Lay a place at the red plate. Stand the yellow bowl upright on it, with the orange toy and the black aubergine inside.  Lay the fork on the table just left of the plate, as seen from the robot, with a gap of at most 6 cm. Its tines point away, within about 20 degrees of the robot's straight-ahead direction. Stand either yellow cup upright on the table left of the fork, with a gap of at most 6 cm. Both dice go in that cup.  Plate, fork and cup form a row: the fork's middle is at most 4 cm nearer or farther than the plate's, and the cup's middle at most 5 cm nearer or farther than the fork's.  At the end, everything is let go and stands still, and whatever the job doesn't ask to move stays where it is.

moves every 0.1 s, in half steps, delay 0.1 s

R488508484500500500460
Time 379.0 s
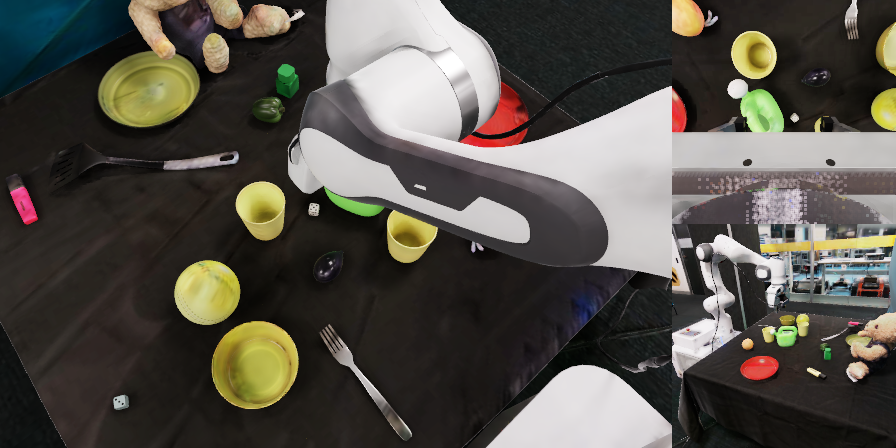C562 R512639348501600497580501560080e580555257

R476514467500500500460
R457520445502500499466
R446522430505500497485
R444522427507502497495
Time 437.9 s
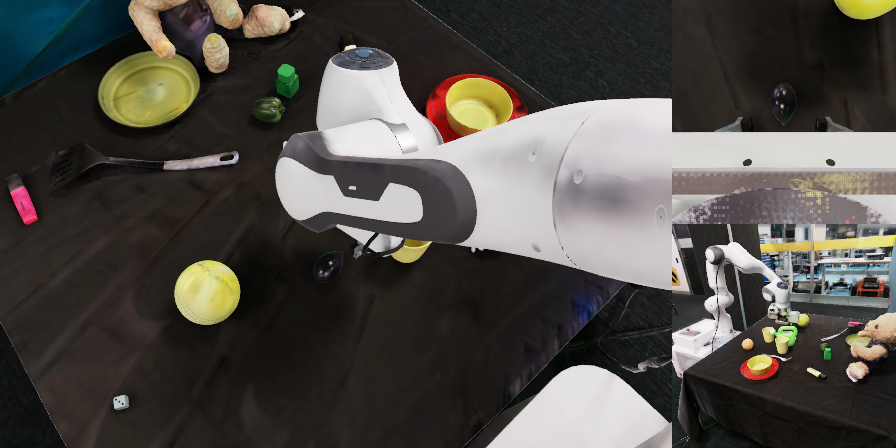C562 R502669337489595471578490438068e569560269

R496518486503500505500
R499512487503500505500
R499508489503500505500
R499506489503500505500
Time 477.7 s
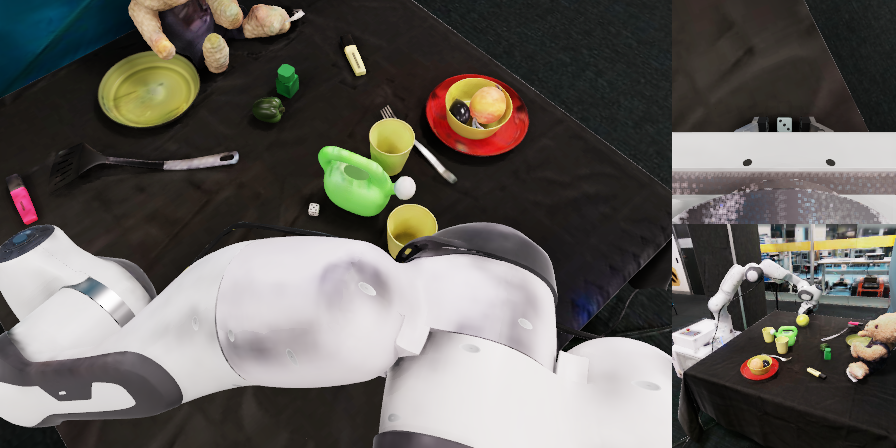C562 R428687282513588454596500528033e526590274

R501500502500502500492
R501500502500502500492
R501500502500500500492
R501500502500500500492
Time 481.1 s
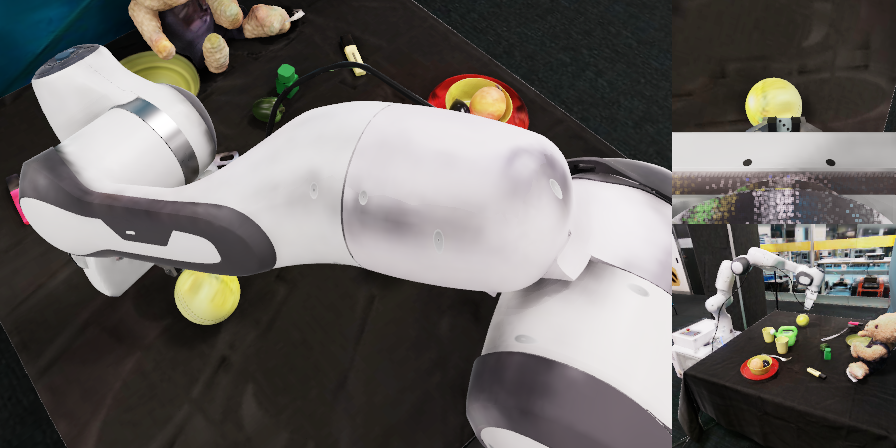C562 R454655323519593468554518582015e543575280

R570474551511464506500
R572474555511462506500
R566478547513466505500
R569478550513464505500
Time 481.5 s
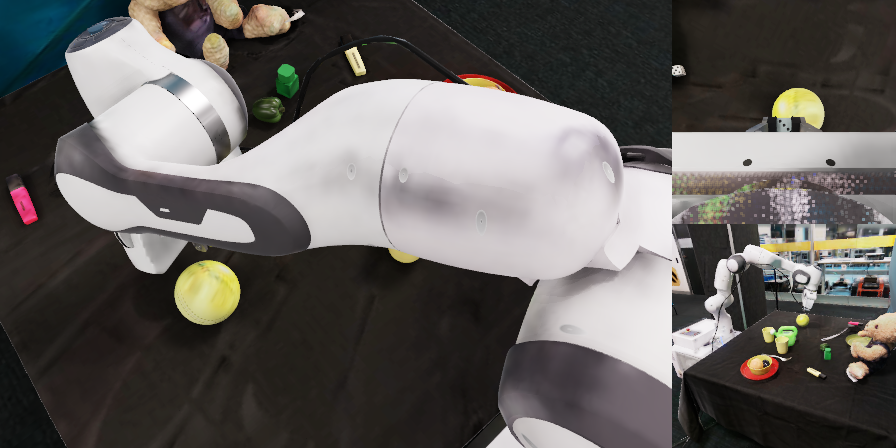C562 R462652331519594472537519591015e548572280

R573478554512460508500
R565480545511466506500
R569480550511464506500
R573480554513460505500
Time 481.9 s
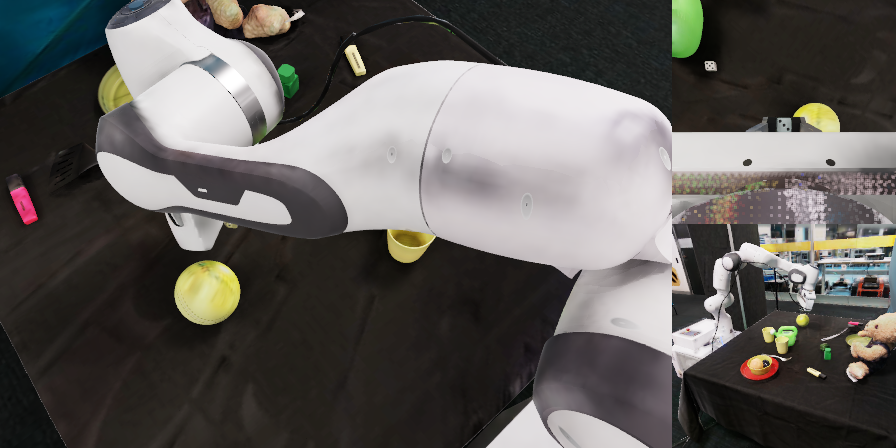C562 R471650338518596477520520596015e553569279

R565482545512464503500
R569482550513464505500
R574482552511460506500
R565482545512466503500
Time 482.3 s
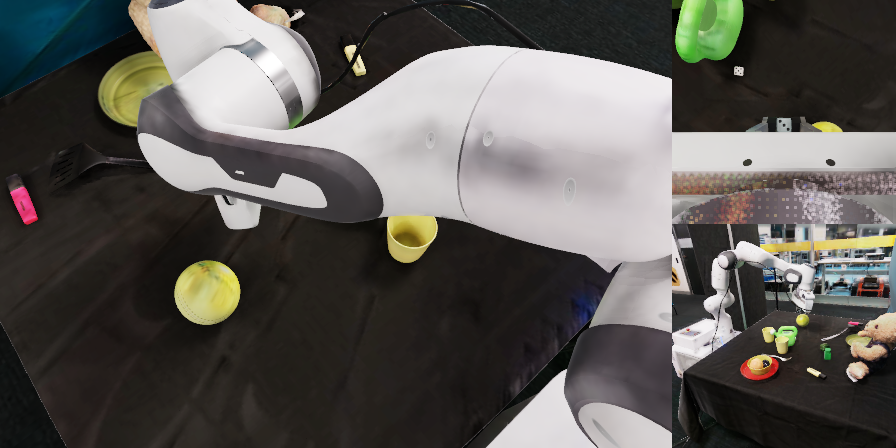C562 R480649346516597482501518598015e557567278

R571484549511464504500
R574484550511460506500
R564486543512466503500
R570488547513464505500
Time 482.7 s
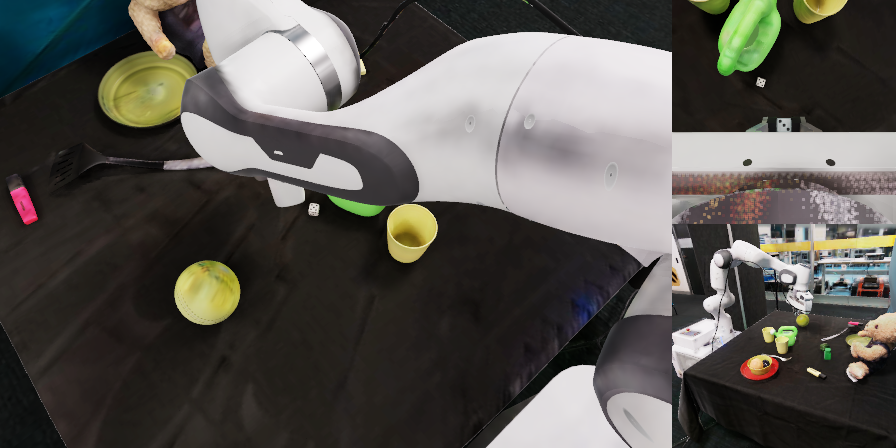C562 R489649354513598486482516597015e561565277

R574488550513460505500
R563488541511466504500
R569490545511464504500
R571492549511460504500
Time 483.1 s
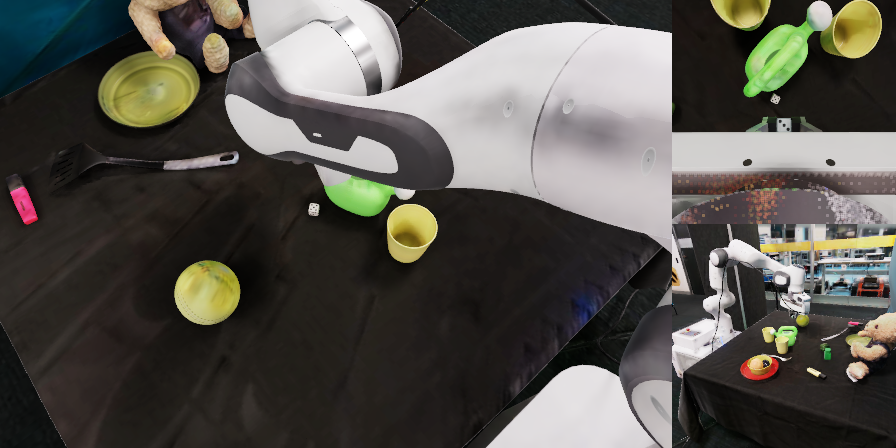C562 R498649361510599490464512593015e565563277

R560492540511466504500
R566496542511464504500
R567498544509462505500
R557498538509466505500
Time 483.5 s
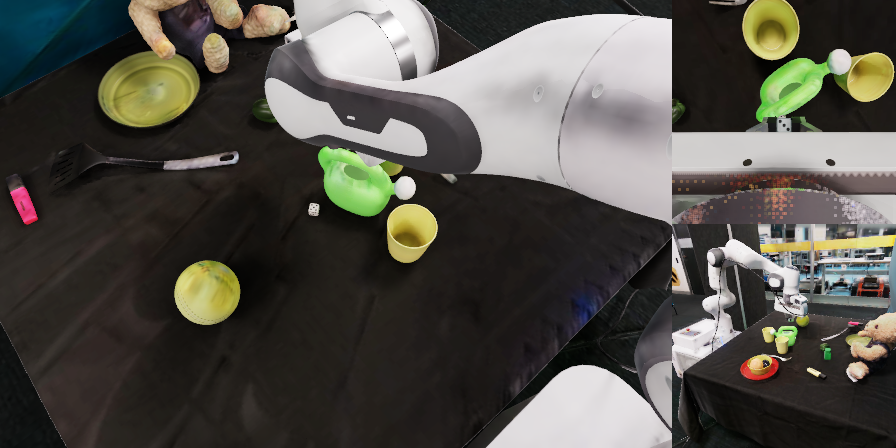C562 R507650369506600495447508585015e568563277

R560504539507466506500
R560510540505466506500
R557510538505468506500
R549520535503476507500
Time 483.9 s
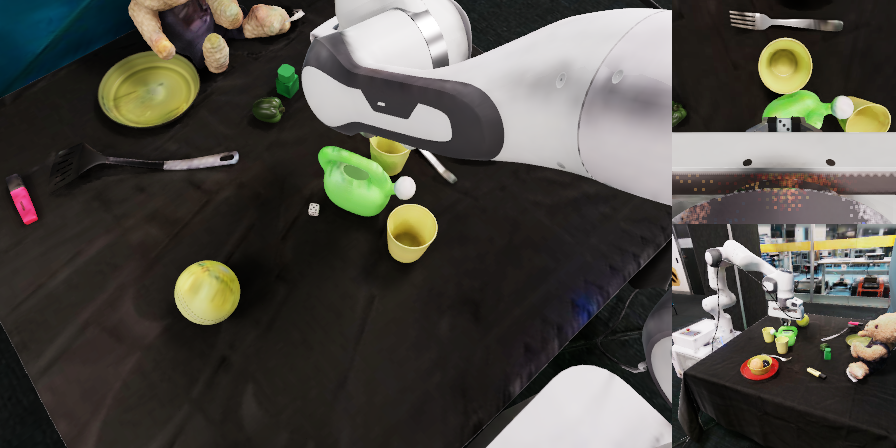C562 R517652376504600498433504574015e570562278

R538526529503482505500
R527530525502488504500
R519532522502490504500
R512528521502492504500
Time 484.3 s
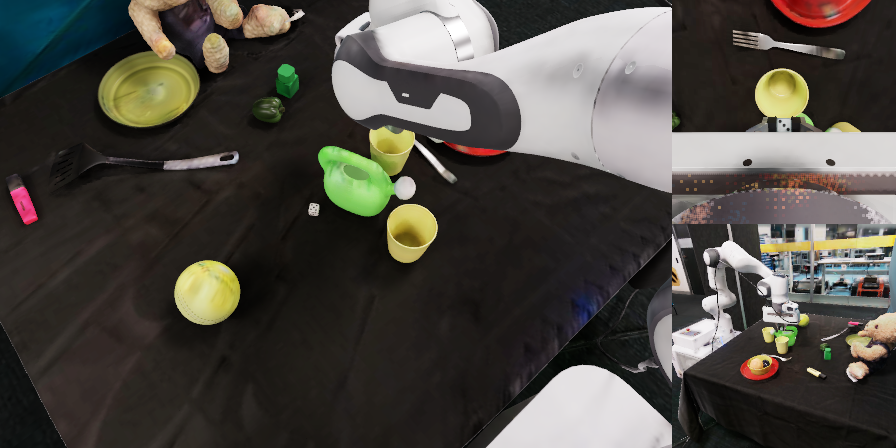C562 R525656380501600500426501568015e572563279

R506520517501494502500
R500516513
R496516511
R493518510
